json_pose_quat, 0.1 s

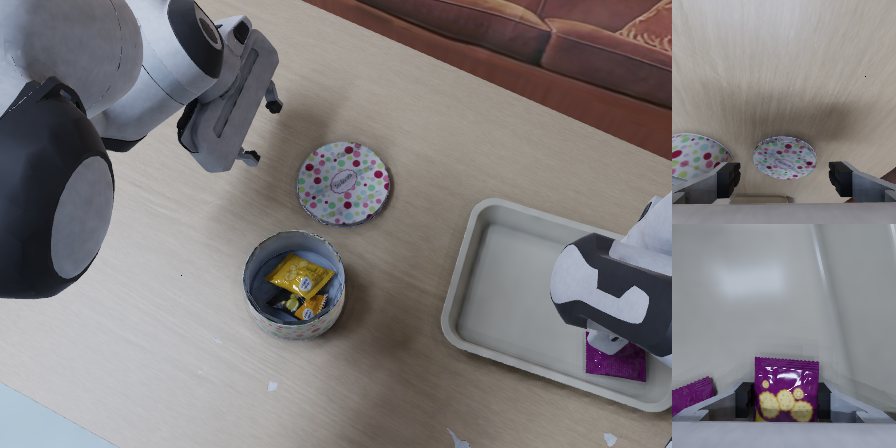R 606 -237 15, 0 0 -100, 100 -9 0, 48. L 586 293 95, 7 -51 -85, 99 14 0, 78. Camera 173 -25 873, 38 19 -90, 44 -90 0
{"right": {"position": [0.606, -0.237, 0.015], "rotation": [0.000, -0.737, -0.676, -0.001], "gripper": 0.048}, "left": {"position": [0.586, 0.293, 0.095], "rotation": [0.203, 0.629, 0.729, -0.177], "gripper": 0.078}}

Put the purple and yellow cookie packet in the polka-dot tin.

{"right": {"position": [0.598, -0.221, 0.084], "rotation": [0.001, -0.737, -0.676, 0.000], "gripper": 0.044}, "left": {"position": [0.586, 0.293, 0.096], "gripper": 0.077}}
